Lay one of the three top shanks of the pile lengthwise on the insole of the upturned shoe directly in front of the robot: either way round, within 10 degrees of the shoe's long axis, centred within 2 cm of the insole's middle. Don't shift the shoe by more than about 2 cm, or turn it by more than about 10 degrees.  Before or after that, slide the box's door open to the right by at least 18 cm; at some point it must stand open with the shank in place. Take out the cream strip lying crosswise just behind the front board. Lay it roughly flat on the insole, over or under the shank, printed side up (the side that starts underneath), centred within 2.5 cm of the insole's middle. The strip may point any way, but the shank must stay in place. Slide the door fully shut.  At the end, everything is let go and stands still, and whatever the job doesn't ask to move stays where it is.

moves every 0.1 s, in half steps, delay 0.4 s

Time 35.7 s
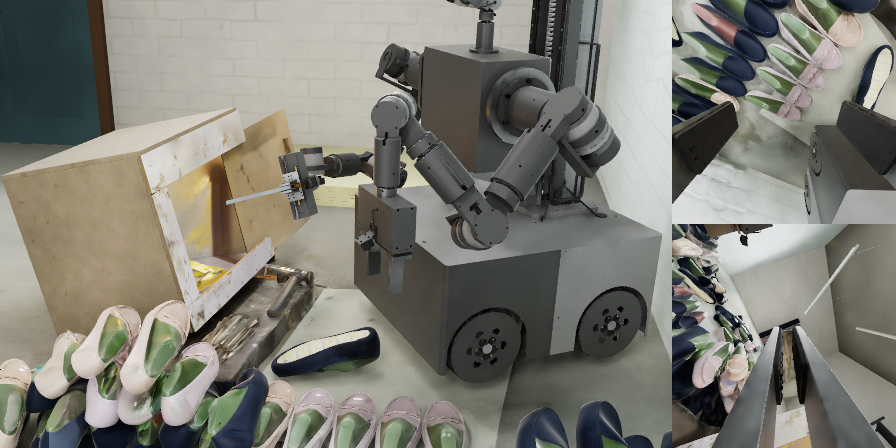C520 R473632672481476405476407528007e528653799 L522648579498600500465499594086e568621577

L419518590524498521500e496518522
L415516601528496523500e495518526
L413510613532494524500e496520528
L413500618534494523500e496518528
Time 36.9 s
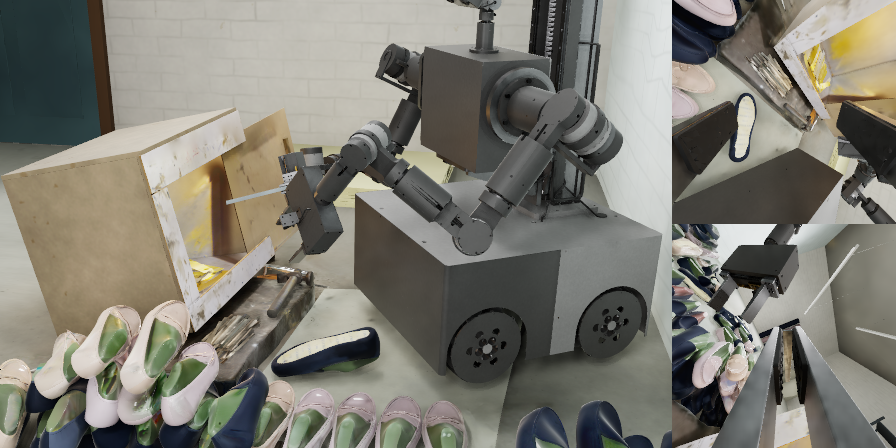C520 R473631672481476405476407528007e528653799 L472649642451569553470429564086e566631592

L470464553527492508500e500508519
L477470541521494506500e500508517
L484478528516496504500e500506513
L492486516509498503500e502504507
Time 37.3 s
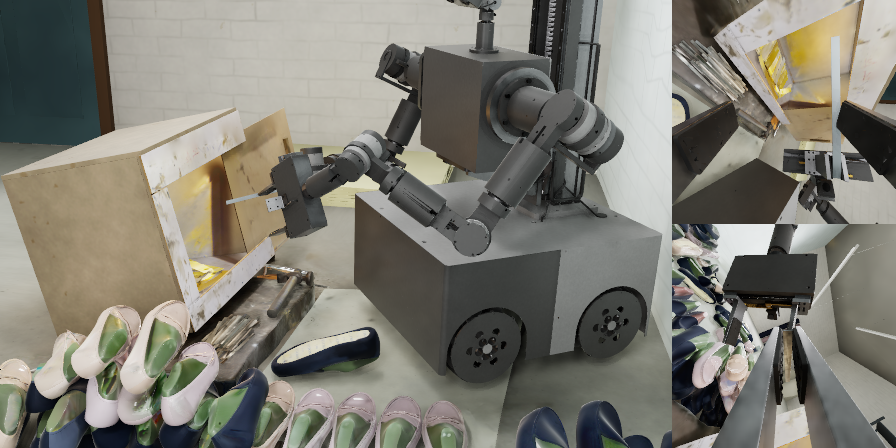C520 R473631672481476405476407528007e528653799 L462640660441548565473412540086e566634598

L498496506e502502501
hold
hold
hold
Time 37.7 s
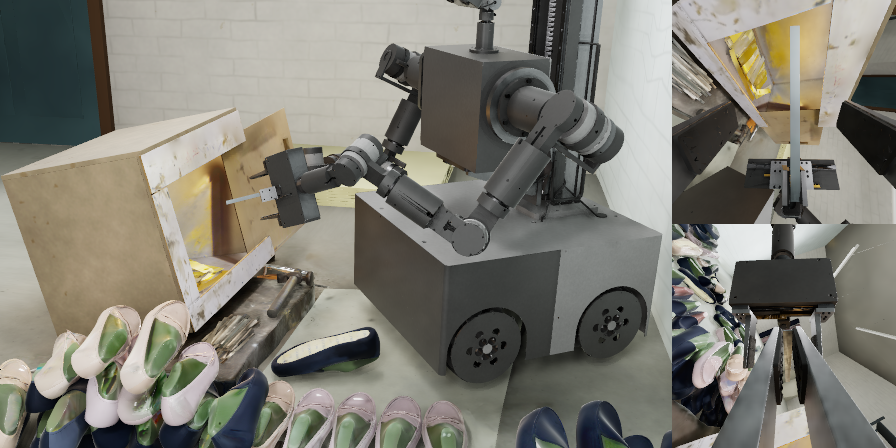C520 R473631672481476405476407528007e528653799 L458635667437537568475407528086e565635600

hold
L497496501500500500460
L494494500500500500460
L496496501500500500460
L500498500500500500460
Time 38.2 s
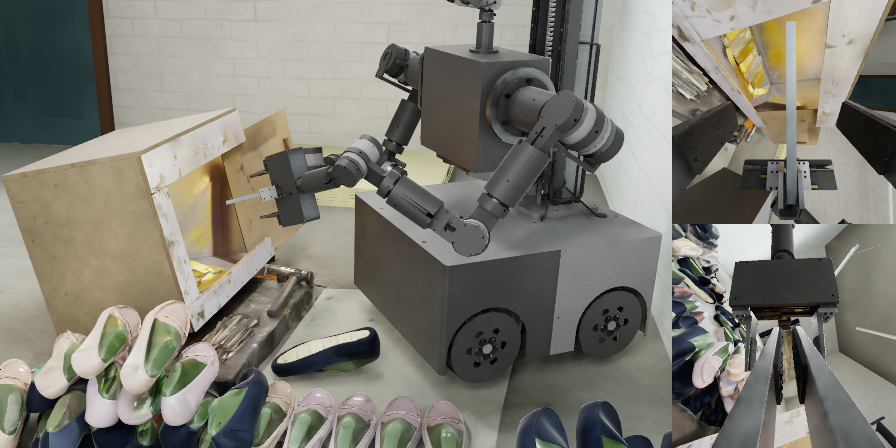C520 R473631672481476405476407528007e528653799 L458635667437537569476407528086e565635601

L500500500500500500469
L500500500500500500483
L500500500500500500493
L500500500500500500493
